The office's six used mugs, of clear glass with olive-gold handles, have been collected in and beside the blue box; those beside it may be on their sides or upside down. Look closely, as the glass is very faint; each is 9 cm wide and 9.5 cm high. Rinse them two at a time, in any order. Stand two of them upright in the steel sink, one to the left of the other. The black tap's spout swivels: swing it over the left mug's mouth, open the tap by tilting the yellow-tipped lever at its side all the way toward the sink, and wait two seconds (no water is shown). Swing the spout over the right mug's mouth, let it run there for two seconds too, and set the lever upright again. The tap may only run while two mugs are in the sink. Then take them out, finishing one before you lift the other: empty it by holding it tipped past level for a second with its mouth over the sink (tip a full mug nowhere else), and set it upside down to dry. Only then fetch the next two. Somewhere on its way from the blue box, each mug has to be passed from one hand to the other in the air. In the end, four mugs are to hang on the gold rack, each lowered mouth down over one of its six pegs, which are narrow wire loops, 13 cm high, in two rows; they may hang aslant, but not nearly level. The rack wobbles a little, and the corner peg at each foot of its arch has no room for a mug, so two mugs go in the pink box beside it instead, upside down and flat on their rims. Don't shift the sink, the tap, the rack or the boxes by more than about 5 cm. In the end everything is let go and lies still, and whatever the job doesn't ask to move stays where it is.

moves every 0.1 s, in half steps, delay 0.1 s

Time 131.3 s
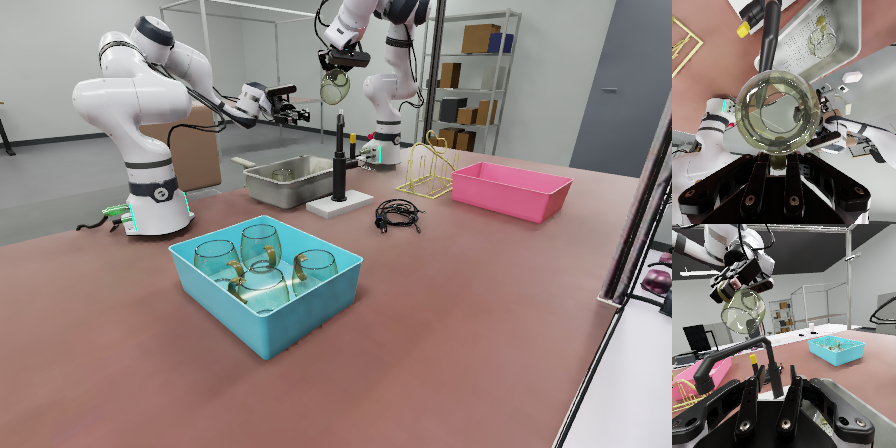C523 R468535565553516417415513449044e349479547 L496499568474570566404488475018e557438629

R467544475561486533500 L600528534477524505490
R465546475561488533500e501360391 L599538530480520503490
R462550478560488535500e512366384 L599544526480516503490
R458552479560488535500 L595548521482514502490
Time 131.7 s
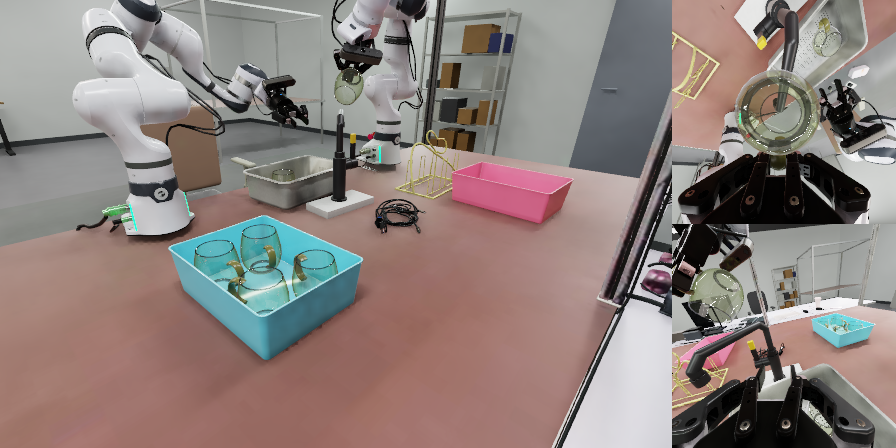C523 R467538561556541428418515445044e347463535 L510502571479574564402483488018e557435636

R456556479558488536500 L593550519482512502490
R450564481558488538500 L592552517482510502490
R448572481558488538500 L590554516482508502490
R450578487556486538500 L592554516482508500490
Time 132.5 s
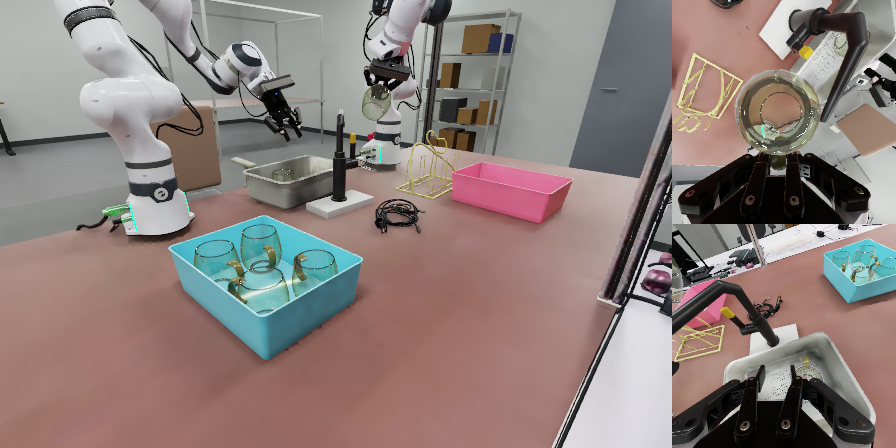C523 R461550553547581465422519440044e352440505 L533515571482579559402478500018e557432644

R467570508549486534500 L591548522478516503490
R469568509547486534500 L594548523478518503490
R471566509547486532500 L594546525476520504490
R472566511547486532500 L594546525474522504490
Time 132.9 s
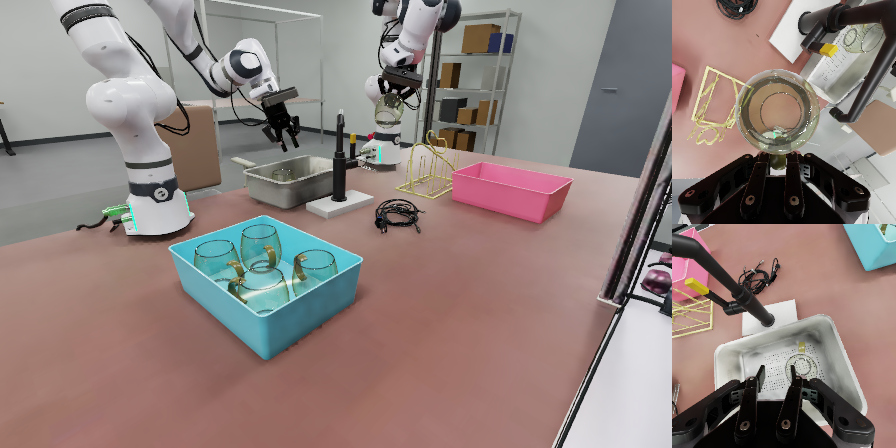C523 R458559551534594491425522438044e358435495 L547524572484583554404475511018e557431647

R474564512544488531500 L593544528474522502490
R478556513535490527500 L593544530474524502490
R483546514527494520500 L593542530472524502490
R488530517518498514500 L594542532472526504490
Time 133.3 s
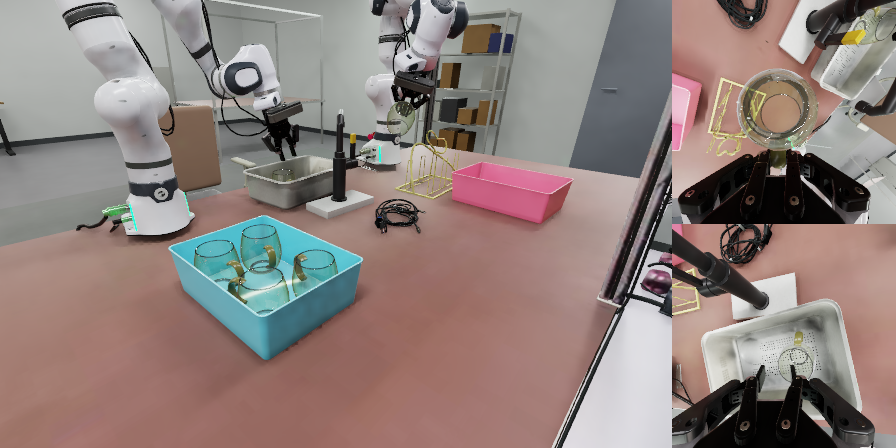C523 R456566550522597511426524437044e365433490 L560531573486587547407473524018e556430651

R490520519510500508500 L596540531472528504490
R492512520505502505500 L594540534472528504490
R492508518505502503500 L594538532470528505490
R494508518505504503500 L592538534470530505490
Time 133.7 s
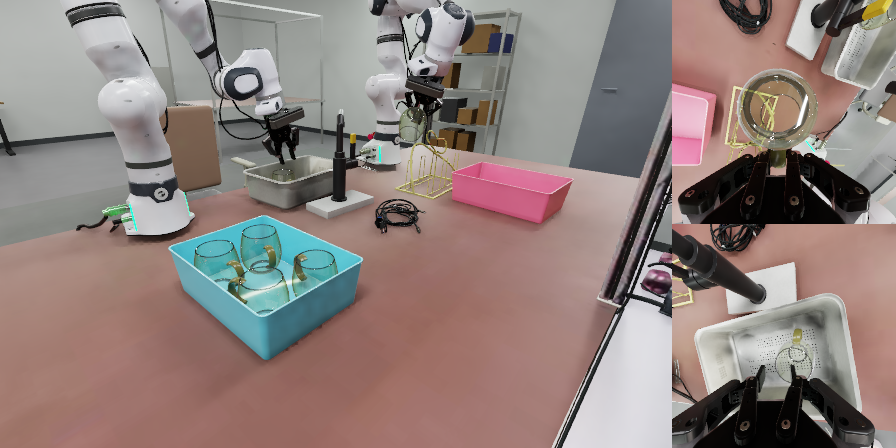C523 R455568551520597514426524437044e369433489 L571537574488591540412472537018e555430655

R494508518505504503500 L592538534470530505490
R493508514503502503500 L592536534470532505490
R494508512 L590536534468532505490
R498506509 L590534534468532505490
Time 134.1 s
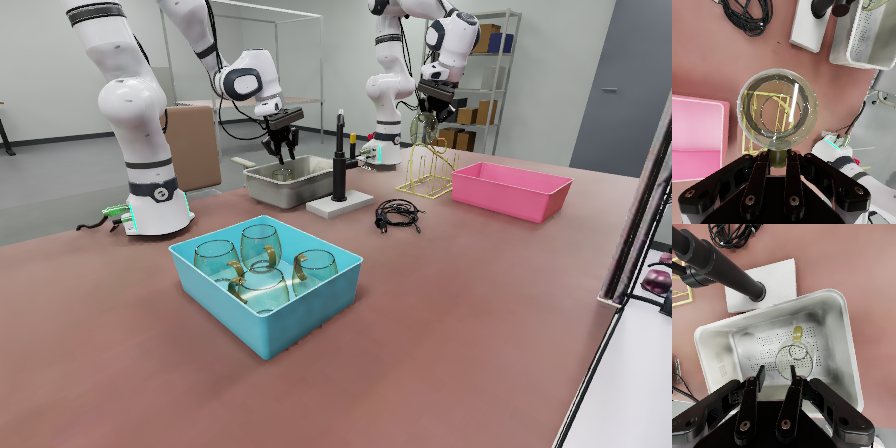C523 R455568552519597515426524437044e369433489 L584543576488595530420473553018e555430658

R502502508 L588534535468532503490
R503498505 L586534535468534503490
R505496503 L584532536468534505490
R504496501 L578530535468534505490
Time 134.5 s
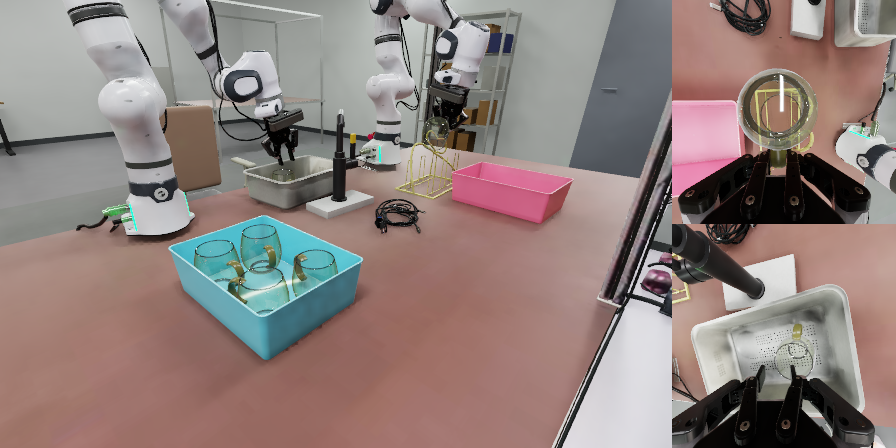C523 R454569553519597515426524437044e370433489 L598550578487597519431477569018e557429660

L569526531471530507490
L551522525475522506490
L537518518477518505490
L529518510479514507490
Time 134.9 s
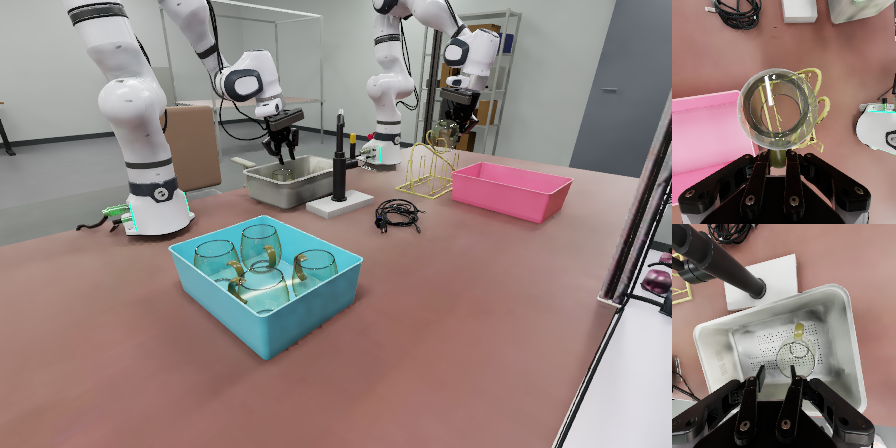C523 R455569553519597515426525438044e370433489 L610554582487599511443483581018e559429661

L522516507481512506490
L520516506483510506490
L518516506485508506490
L514514505486506503490
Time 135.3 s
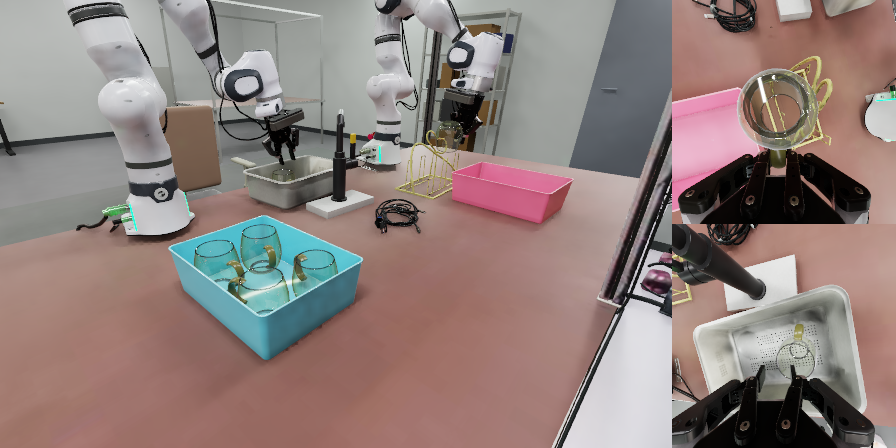C523 R455569553519597515426524438044e370433489 L614556583485599506450487585018e560429661

L512512506486506503490
L512510506486506503490
L512510507487506505490
L510508508487502505490
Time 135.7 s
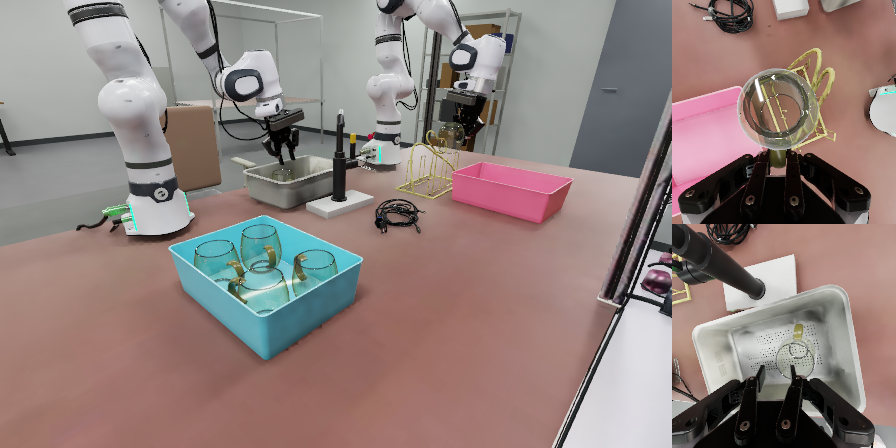C523 R455569553519597515425524438044e370433489 L616557583484599504453489588018e562429660

L505506505488500503490
L501504504490498502490
L499502502490498502490
L497502503492498502490
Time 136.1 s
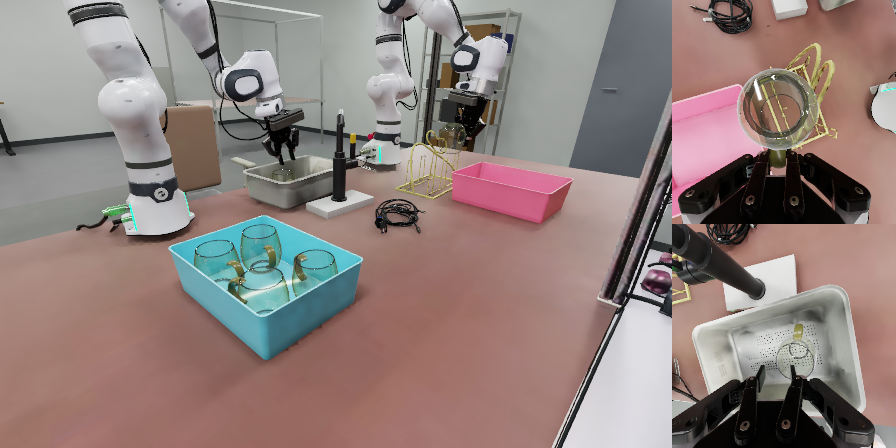C523 R455569553519597515425524438044e370433489 L618558583483599503454489588018e562429659

L497502503492500502490
L497502505494500499490
L497500505
L495498505
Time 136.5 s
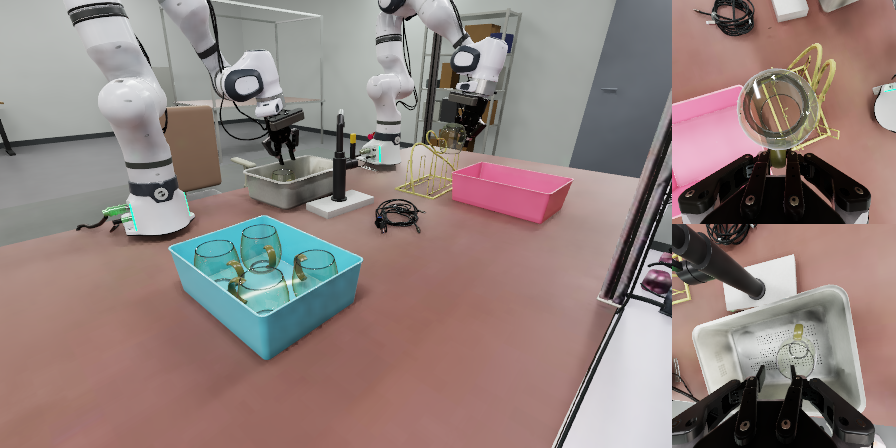C523 R455569553519597515425524438044e370433489 L618559583482598501454491589018e563429659

L495494503
L494490501
L496490501
L496492501
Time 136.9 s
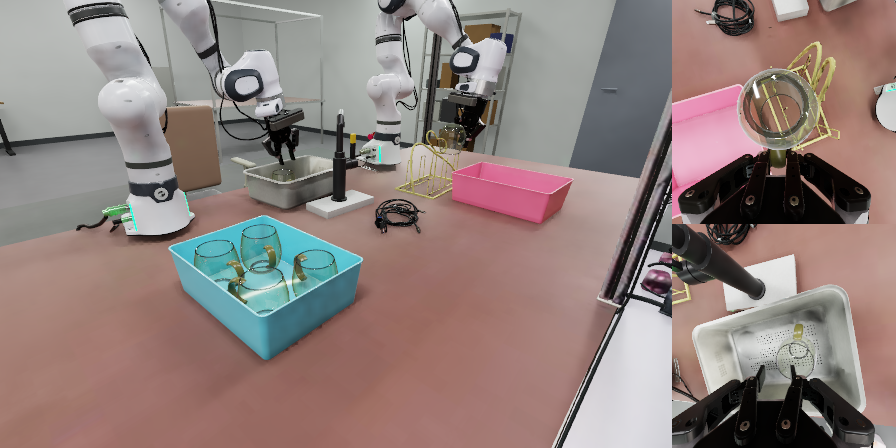C523 R455569553519597515425524438044e370433489 L618559584483599500454492589018e562429660

L496496501
L496500499
L496502499
hold
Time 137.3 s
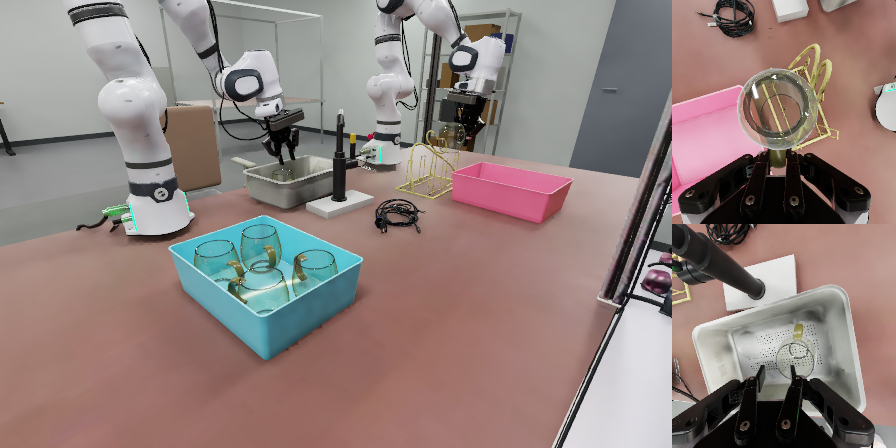C523 R455569553519597515425524438044e370433489 L617558584483599499454493589018e561429661

hold
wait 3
L500502500499494502490
L498502500499490504490
L494504501497478507490
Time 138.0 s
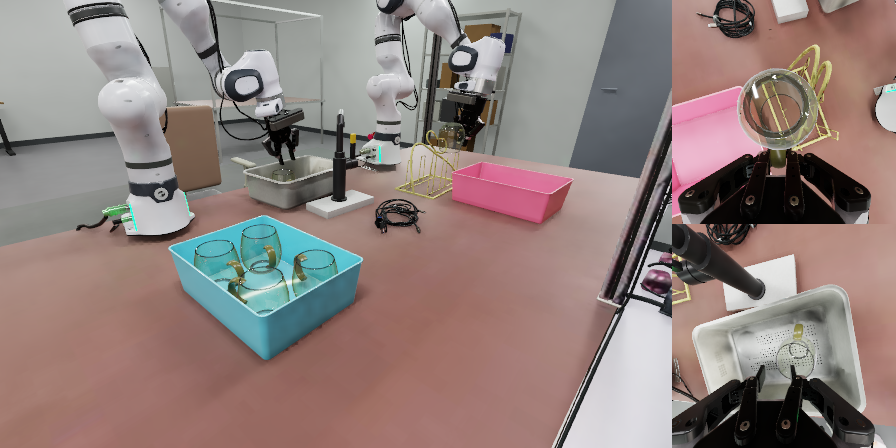C523 R455569553519597515425524438044e370433489 L617558584483598499454493588018e561429661

L490508502498468509490
L488528503500466508490
L491546504502468508490
L497562505503478503490
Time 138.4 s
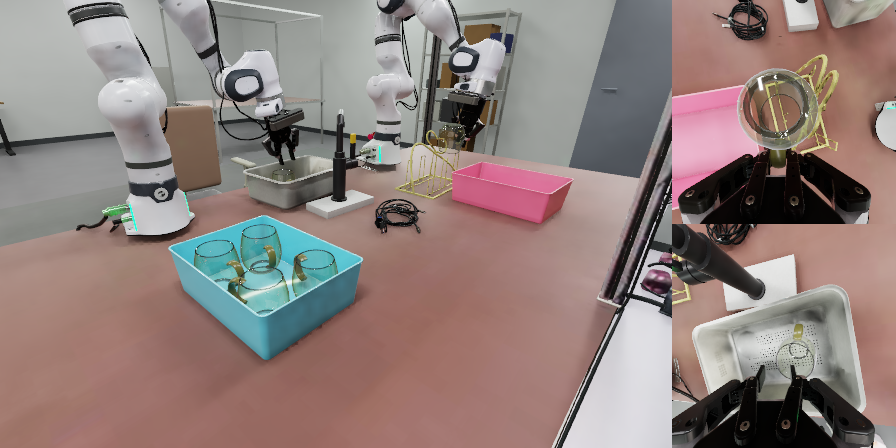C523 R455569553519597515425524438044e370433489 L615560584478597494441491580018e562429661

L503576503506488501490
L506580501508492500490
L506580499510496500490
L505574495510496500490
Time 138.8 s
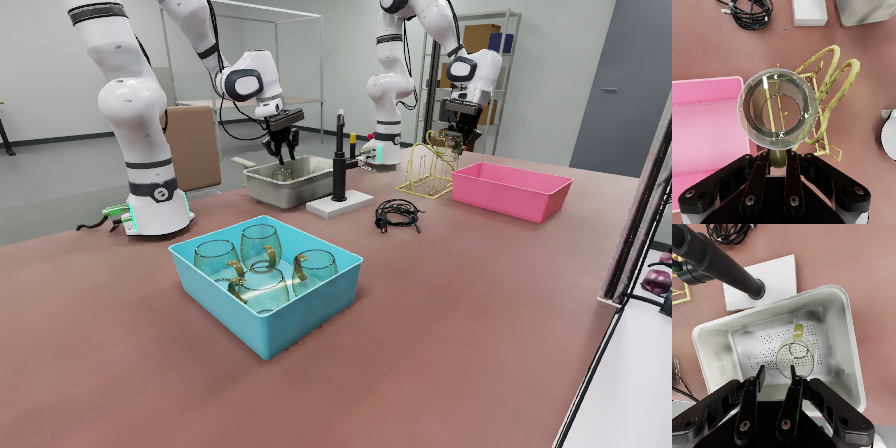C523 R455569553519597515425524438044e370433489 L614568586478597495438489578018e565430658

L505568495510498500490
L507562494512498499490
L509558494512498499490
R502506501 L511552493514500499490
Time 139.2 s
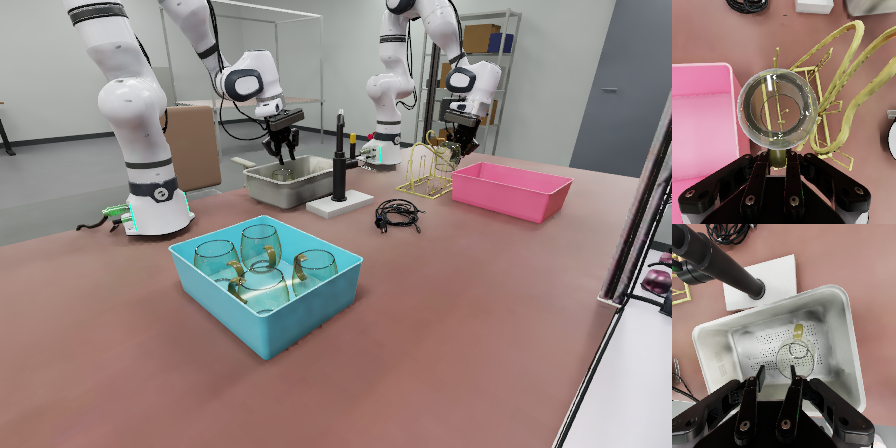C523 R455569553519597515425524438044e370433489 L614577587476597499437486576018e570431652

R504512501 L513548493516502498490
R509526504 L513542493516502498490
R514542509 L513540493516502498490
R515556513 L513532495514502497490
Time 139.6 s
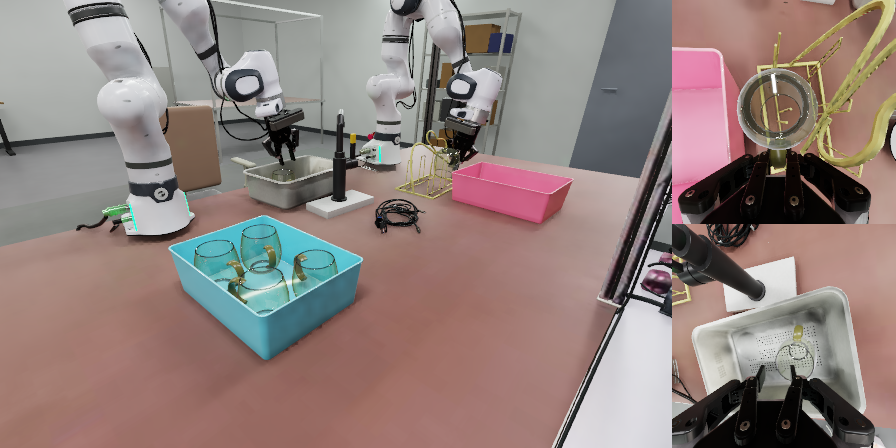C523 R455569552520597513426524437044e373433490 L614583588476597504437481575018e574433647

R517566519505500503500 L511526495512502497490
R513564522507500504500 L511520495510502498490
R512558524510500506500 L509514496508502498490
R510550526510500506500 L509512496508502498490
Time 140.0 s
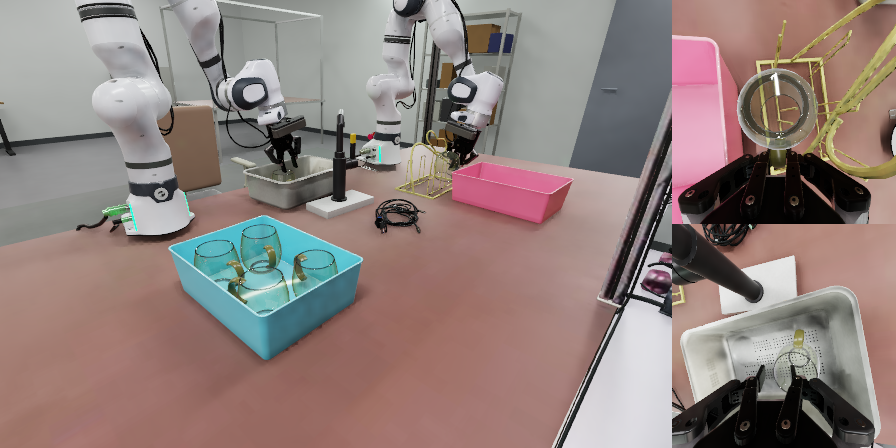C523 R457576552521597512426523437044e380433492 L614585588476597507436479574018e576434644

R508544527507500504500 L509510496508504498490
R506536525507500504500 L509510496506504499514
R505528523509500504500 L505510495506502499512
R503520520509500504500 L503508497504502499512
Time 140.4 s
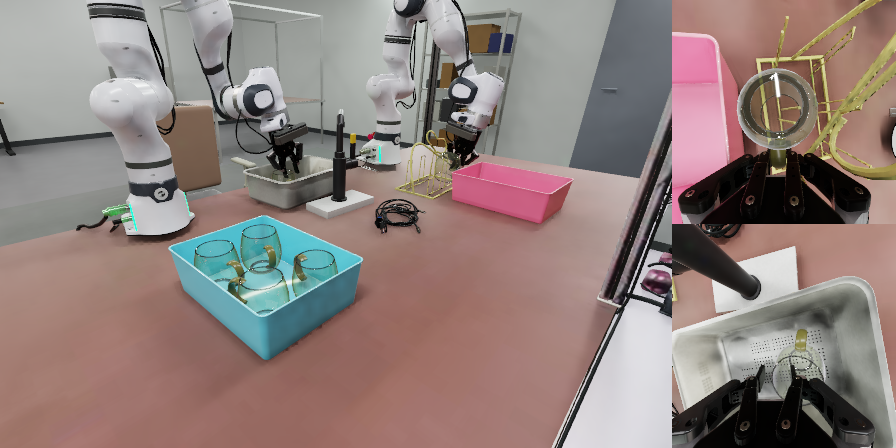C523 R458581553520597512426523437044e389434491 L615585587477597508437478574022e576434643

R502516518507500503500 L502506501
R500512516507500503500 L503500503
R498510517507500503500 L503492503
R496510519507498503500 L507472503
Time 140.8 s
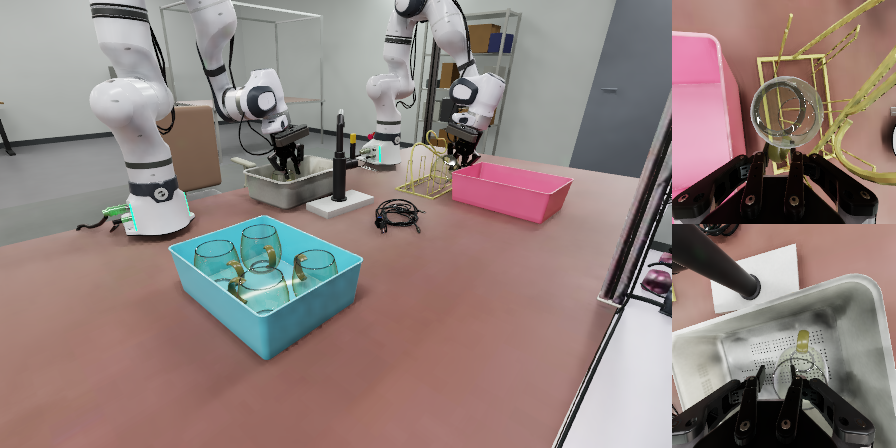C523 R459582553520597513425524438044e392435491 L615586587477597510437477575030e577435642

R495512515505498503500 L511456502
R496510511503498503460 L514440499
R499506506502500501460 L515432501
R501502504502500501460 L511432504
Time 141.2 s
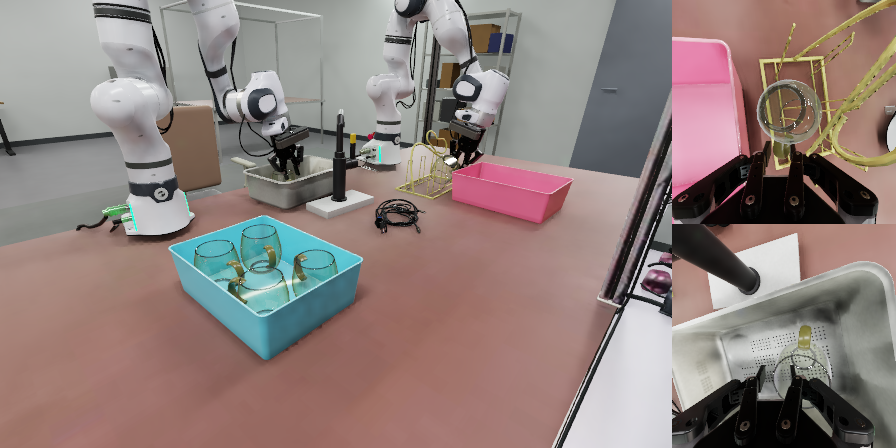C523 R458583555519597515425524438036e394436491 L617582585476596511438476574030e577435643

R502498500500500500472 L508438506
R501496498500500500488 L504448509
R499498496498500500493 L502458510
R499496496498500500493 L502464510
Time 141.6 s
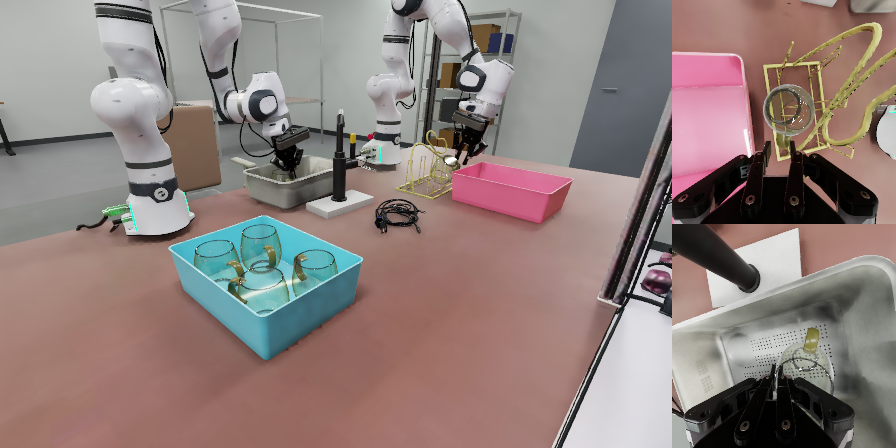C523 R458583555518597516425524439007e396436491 L619574584476597511438476574030e574433646

R499496496498500500493 L502468510
R499496496 L502474510
R499498496 L502472510
R501496496 L502472510
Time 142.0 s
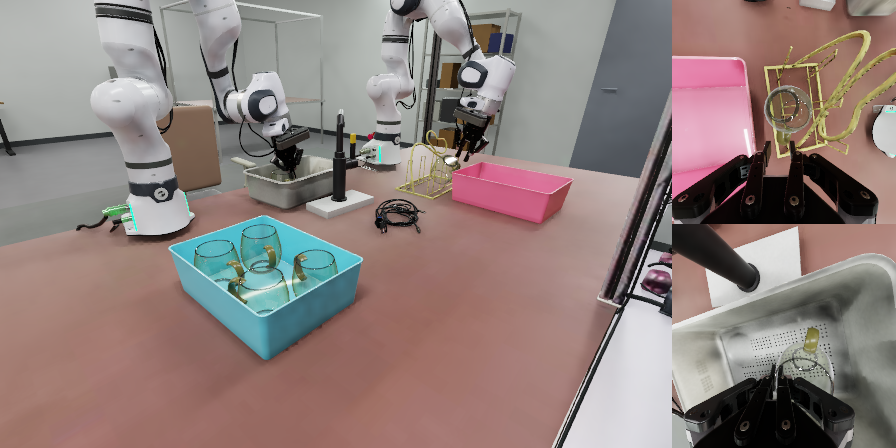C523 R458584556518597516425524439007e395436491 L619571584476597511438476574030e573433648

R503496493 L500474510
R503496493 L500478510
R503496495 L498482511
R503496495 L498484511
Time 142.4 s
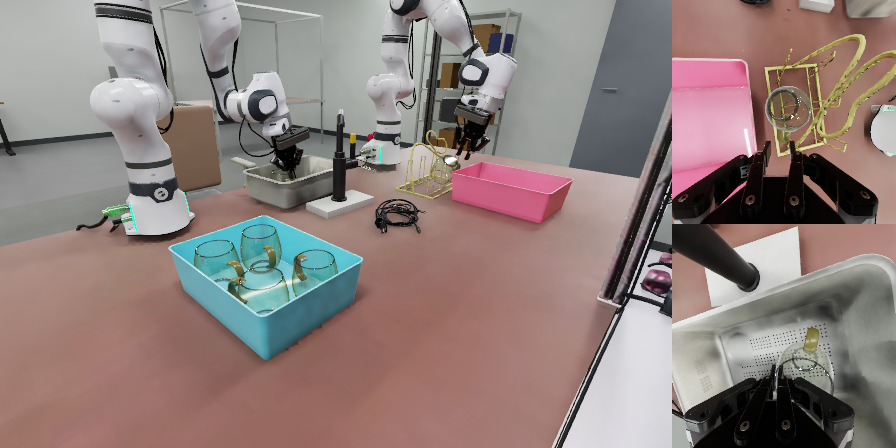C523 R458584556517597516425523438007e395436491 L620570584476597511438476574030e573432648

R501496496 L498486511
R501496496 L498486511
R501496498 L496486511
R501496498 L496490509
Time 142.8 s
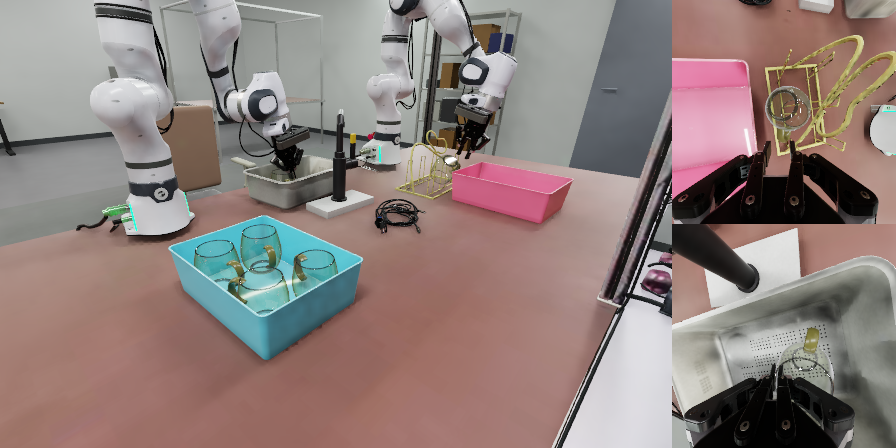C523 R458584555517597515425523438007e395436491 L620569584476597511437477574030e572432649

L494496510
L496502507
L497504505
L500506502
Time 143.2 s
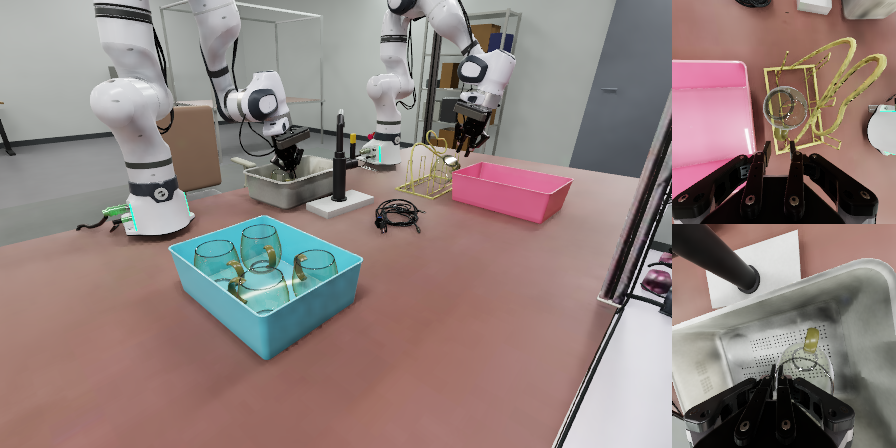C523 R459583555518597515425523438007e395436491 L619567585477597510437477574030e571432651

L501504498
L503504497
L503502495
L503502495
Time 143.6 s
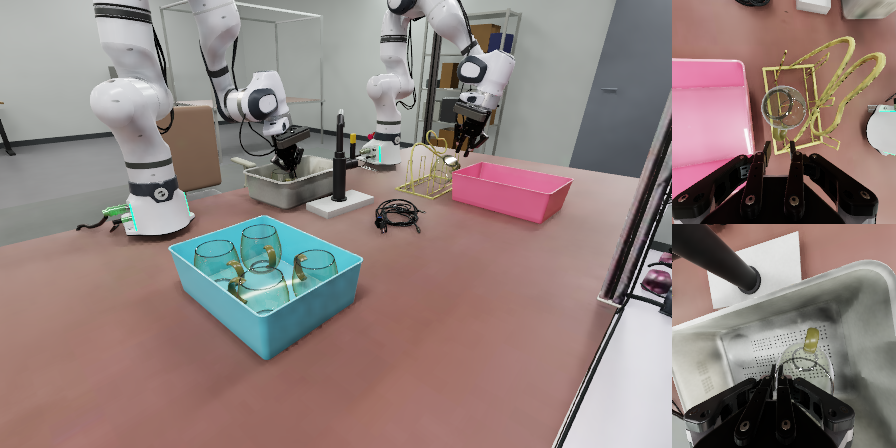C523 R459583555518597515425523438007e395436491 L619568586477597510437477574030e571431651

L503502495
L501502498
hold
hold
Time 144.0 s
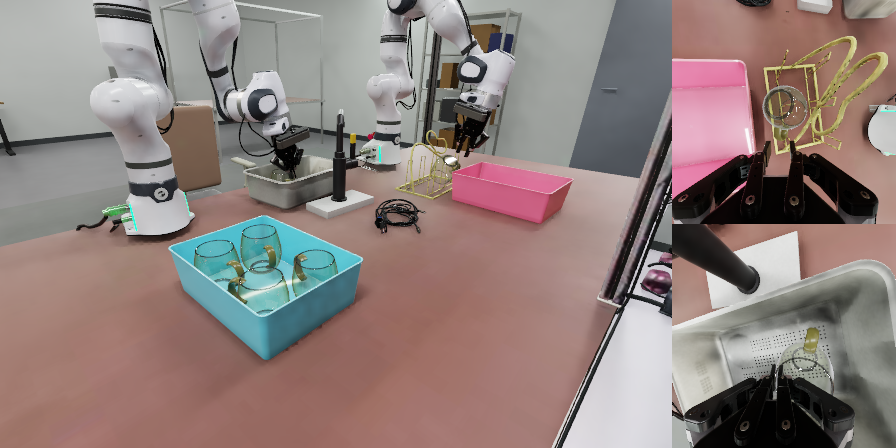C523 R458583555518597515425523438007e394436491 L620568586477597510437477574030e571431651

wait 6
R500490502 L500494498
R500482502 L500484498
R500456500500498498493 L493458497502496501500
R499434496495498497493 L489432498504494501500
R500414490488496493493 L470412497511484502500
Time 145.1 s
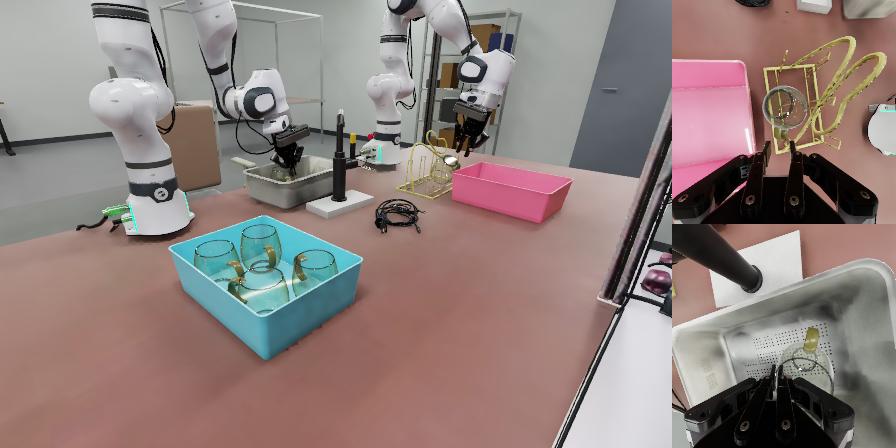C523 R459580556518597516425524439007e390435492 L619567586477597510437477574030e570431652

R499402488483496488493 L455402494515476501500
R499396494478496487493 L435406493520468499500
R496394501476496485493 L422418490526464498500
R500404510469494483493 L413430489528460498500
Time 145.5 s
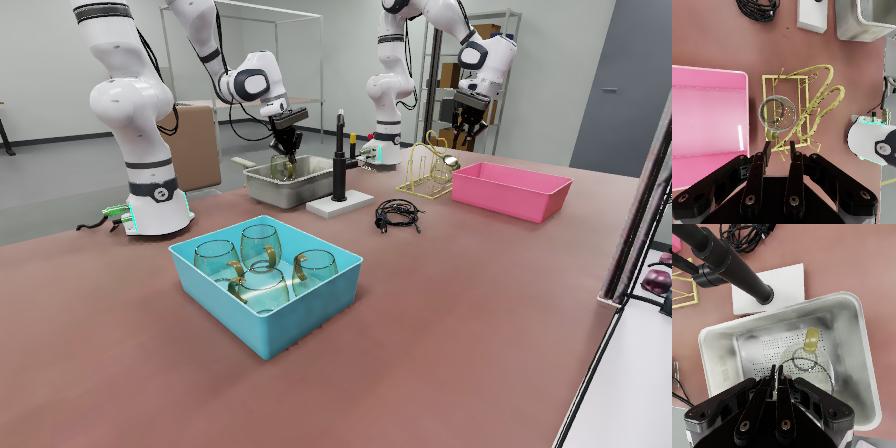C523 R459568554524597508428523435007e372433493 L614555585474596514430472565030e565430656

R506412519464494480493 L411438490531458499500
R515430521457494475493 L411442490531458499500
R523442521457494473493 L411442488531456501500
R530452522457494473493 L408442484529458501500
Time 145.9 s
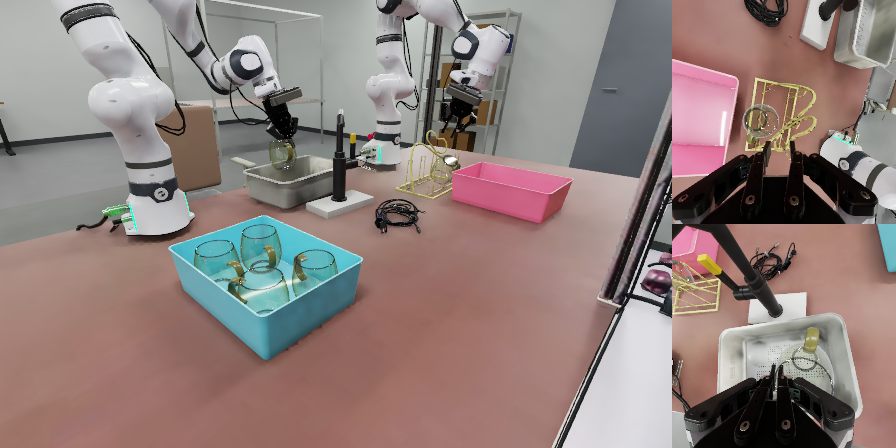C523 R459556556536593492434518427007e357435496 L601548584472593523418464545030e561430658

R533456525457494473493e510510545 L403442481525458502500
R533458527457494473493e521510546 L399444480521462503500
R534456533457494473493 L395444481519464504500
R534458539459494475493 L394444484517468504500
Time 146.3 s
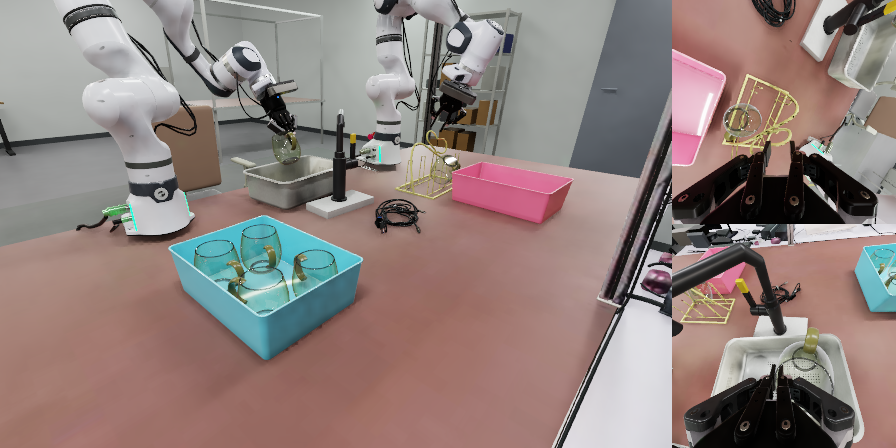C523 R462552557552580469441507420007e355438504 L587542583467589530411460522030e559429658

R534458541461494474493 L392444484515470505500
R537458543461492472493 L392444484513472503500
R539454542460492470493 L392446484513474503500
R539450542457490467493 L392446486511478504500
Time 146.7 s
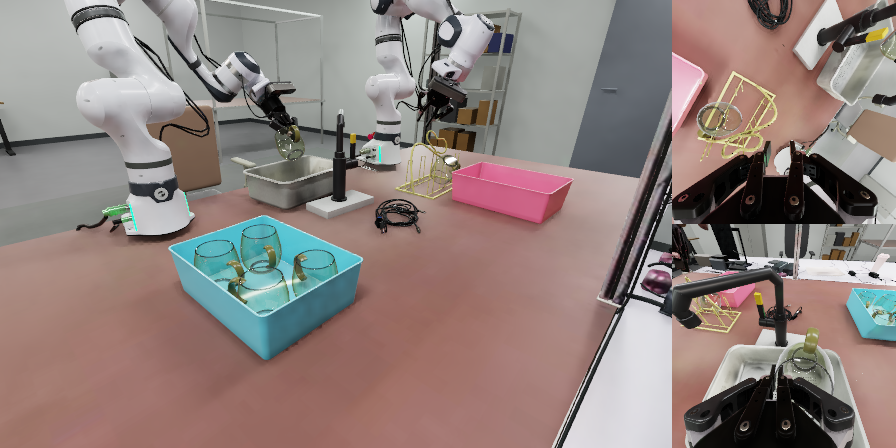C523 R464551560561565456445495417007e355443514 L574537582463587533409459507030e556429660

R540448546456490463493 L390448487509482504500
R540446548454488463493 L390450487507484503516
R539446553453488464493 L390450487507486503515
R539444554453486464493e440604588 L389452489505488503514
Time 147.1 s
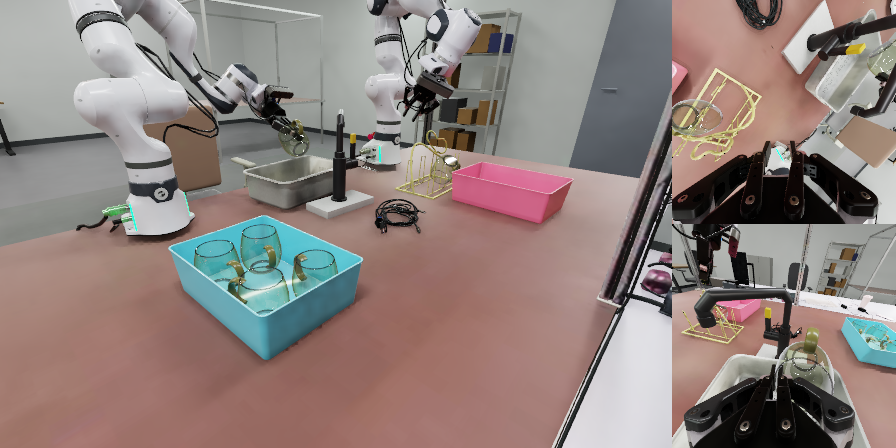C523 R467549561571547447447486416007e349451524 L562533580461586534409458500037e554429662

R538444559453486466493 L389452489505488503500
R537442561453486466493 L389452489505488503500
R533442564451486466493 L389452491505488505500
R532444566453486466493 L389452491507486504500
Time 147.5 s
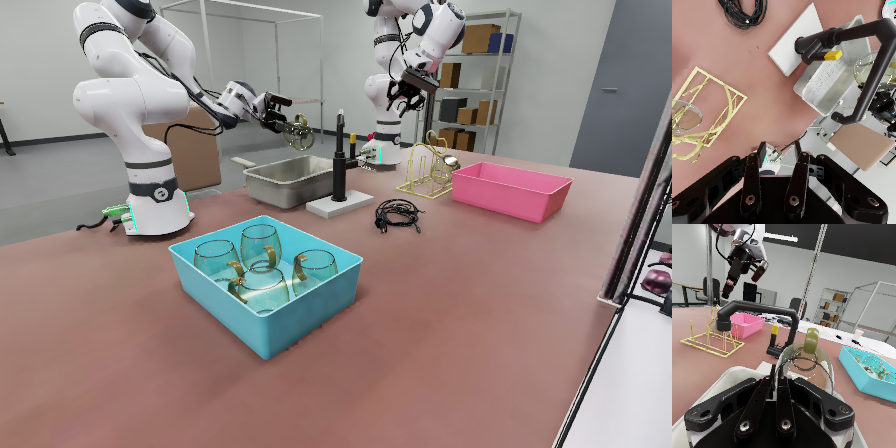C523 R471547564580518443449473419007e341468537 L546529579460585534409459495045e551429665

R528444567453486468493 L389452491509484504500
R526444568453488468493 L389452489511482504500
R524444568453488468493 L389452489511480504500
R520446569456488469493 L387452489513480503500
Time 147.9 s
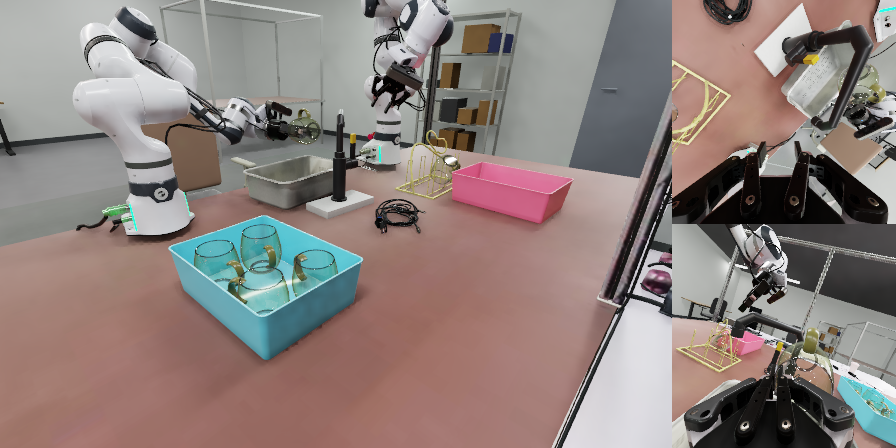C523 R475545567584495446449462423007e338481543 L534525578458584535409459489045e549430666

R518448570458488469493 L387452491514478505500
R513450565467490475493 L387450491515478505500
R506452560475492479493 L389452489515476505500
R501454555487494487493 L389452489518474506500
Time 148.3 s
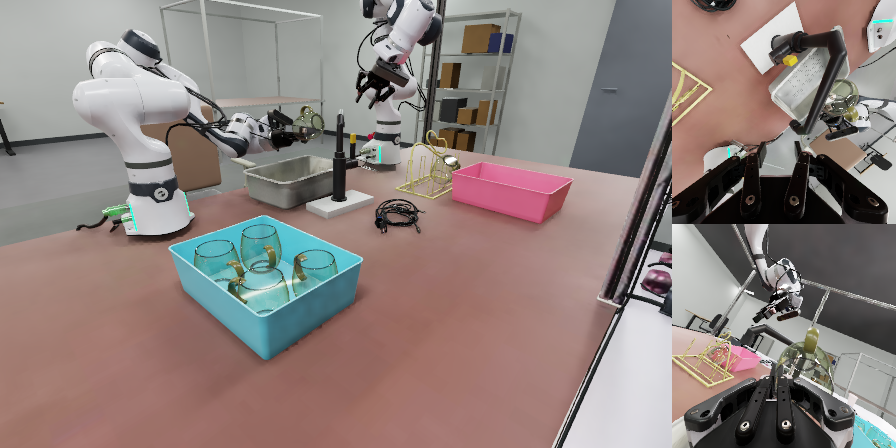C523 R478544570584472455446453430007e336494548 L518521576454582535411461476045e548430666

R495456550494496493493 L388452487520474506500
R492456547 L388454485520472506500
R492458543 L385456484522472507500
R491458541 L387458481522472507500
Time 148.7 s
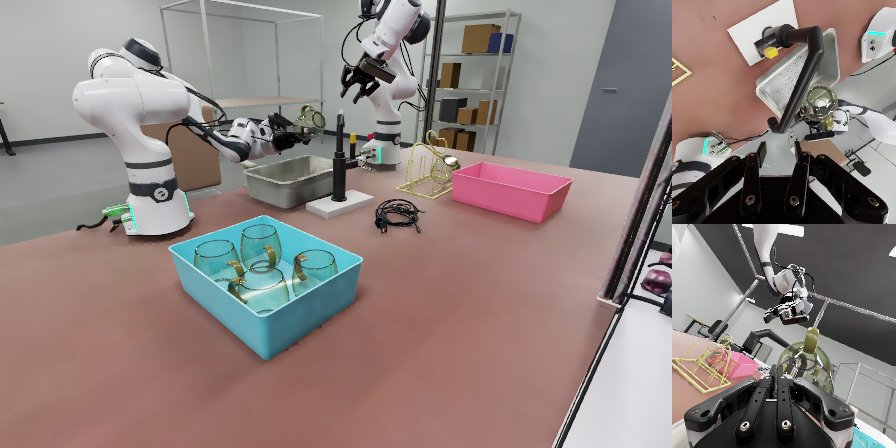C523 R479543572584468457446452431007e336499549 L504516576450579535415463462045e547430666

R493458541 L395462479520472508500
R494464534 L411468478518476508500
R495476522 L423470479516480507500
R496490507 L432470481514482507500
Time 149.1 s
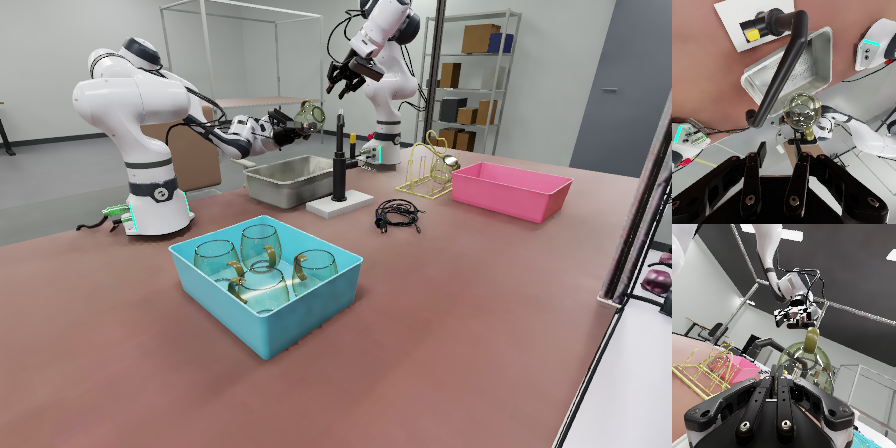C523 R478539577584466457446453431007e336498549 L494514575446577535420466451045e546430665

R495498497 L436470482514484507500
R496502493 L441472485512486507500
R498504492 L445474486510488508500
R498504492 L450476487510490508500
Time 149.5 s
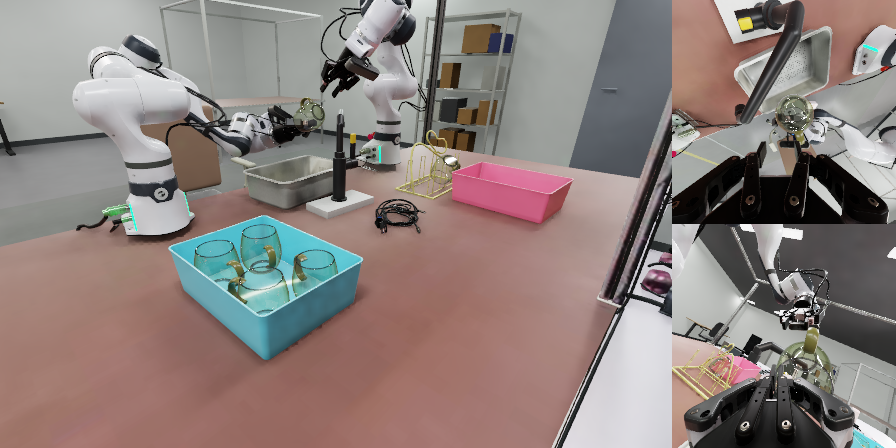C523 R478537578584468457446453430007e336497549 L489513574444575534423468444045e546430664

R498506492 L452476487510490508500
R498506492 L452474487510490508500
R499504496 L450474487508490508500
L454476488508492508500
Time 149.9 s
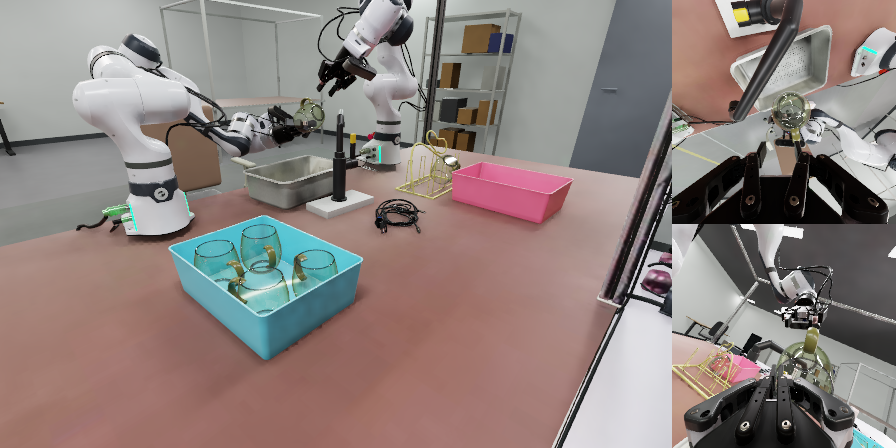C523 R478538577584468457446452431007e336496548 L486512573443574534425469441045e546430663

L460478489506494507500
L465478490506496507500
L467478489506496507500
L469478489506496507500
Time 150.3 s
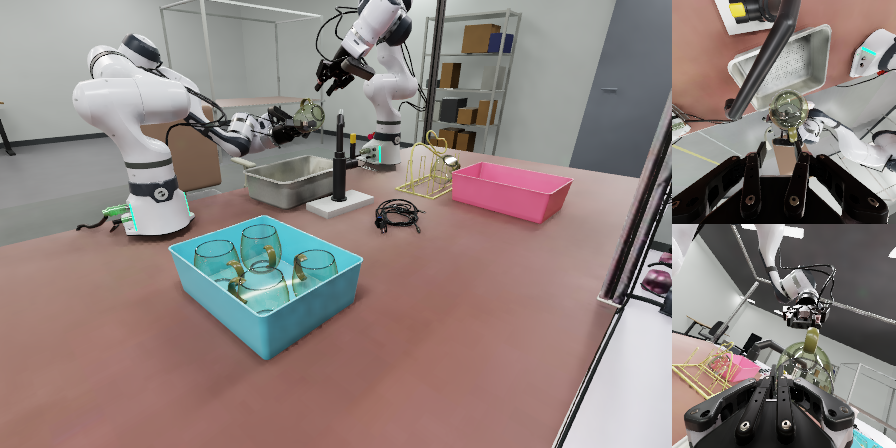C523 R478538577584468457446452431007e336496548 L485512573442574534426470440045e546430663

L469478489506496507500
L473482492504498507500
L482488494503498505500
L493494497
